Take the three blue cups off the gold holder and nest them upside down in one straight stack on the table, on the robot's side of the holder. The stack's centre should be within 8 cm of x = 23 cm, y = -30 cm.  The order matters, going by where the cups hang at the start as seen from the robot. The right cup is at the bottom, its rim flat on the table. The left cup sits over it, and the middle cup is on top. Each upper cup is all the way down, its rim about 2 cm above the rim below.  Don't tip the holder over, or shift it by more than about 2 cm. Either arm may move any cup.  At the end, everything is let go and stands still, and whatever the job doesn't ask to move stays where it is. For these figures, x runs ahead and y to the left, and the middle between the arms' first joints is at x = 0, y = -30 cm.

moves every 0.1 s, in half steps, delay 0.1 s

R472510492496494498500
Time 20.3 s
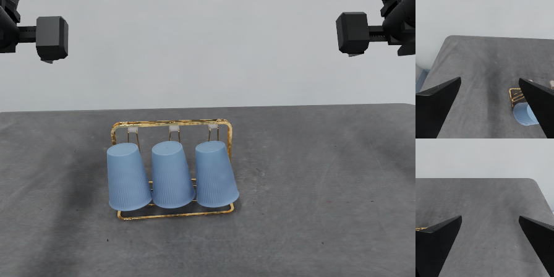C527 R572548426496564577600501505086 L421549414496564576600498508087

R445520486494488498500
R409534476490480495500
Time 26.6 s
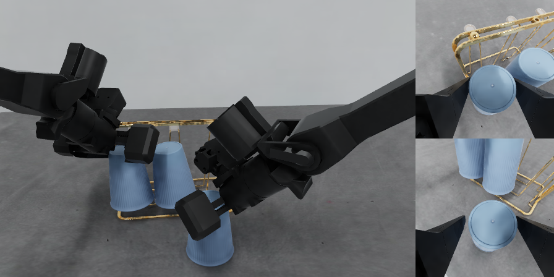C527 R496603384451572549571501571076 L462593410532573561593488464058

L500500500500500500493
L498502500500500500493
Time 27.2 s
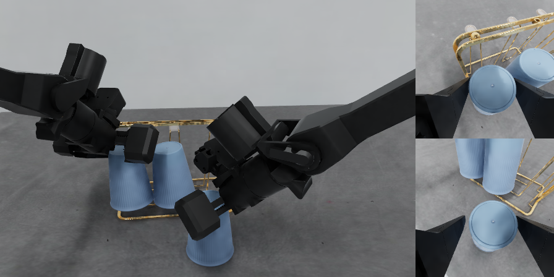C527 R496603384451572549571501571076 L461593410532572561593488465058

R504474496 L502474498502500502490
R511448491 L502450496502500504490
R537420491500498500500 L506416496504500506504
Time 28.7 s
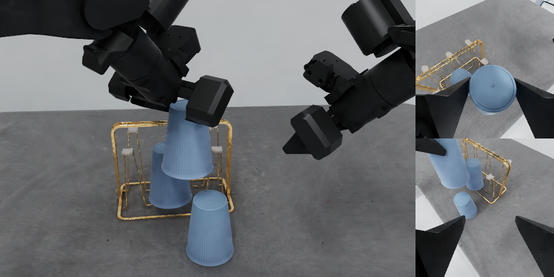C527 R532570383447573543564502576076 L494565389540573556581500442058

L540546479
L517522491
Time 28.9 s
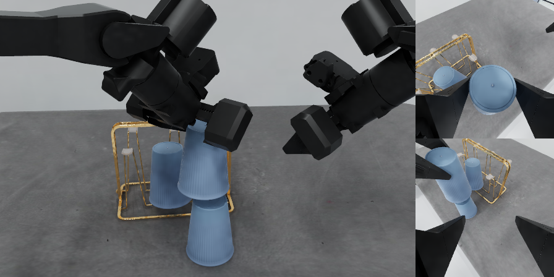C527 R532570383447573543564502576076 L499571386541573555580500440058

L506508496
L500496502
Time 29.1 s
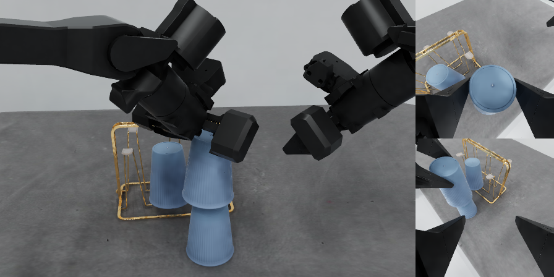C527 R532571383447573543564502576076 L501574385541573555580500440058

L500496502502500498490
hold
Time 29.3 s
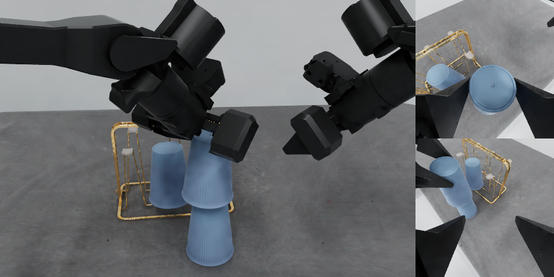C527 R532571383447573543564502576076 L500574385541573555580500440058

L502496500500500498504
hold
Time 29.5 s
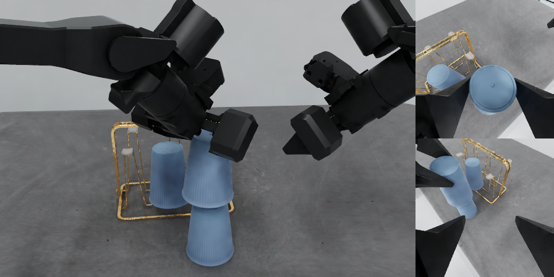C527 R532571383447573543564502576076 L501573385541572555580500440057

hold
hold
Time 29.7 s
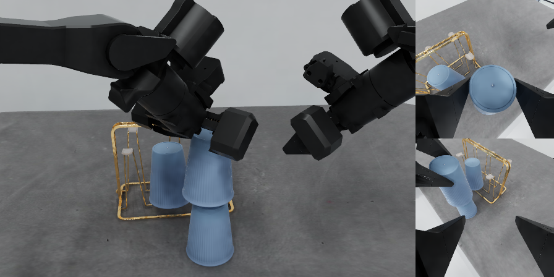C527 R532571383447573543564502576076 L501573385541572555580500440057

hold
L500522496502500496500
L500546494502500494500
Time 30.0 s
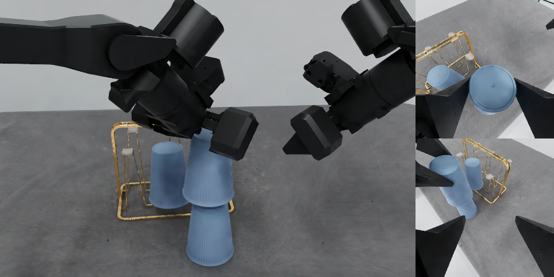C527 R532571383447573543564502576076 L501573385542572556580500440058

L500576496
L502590498
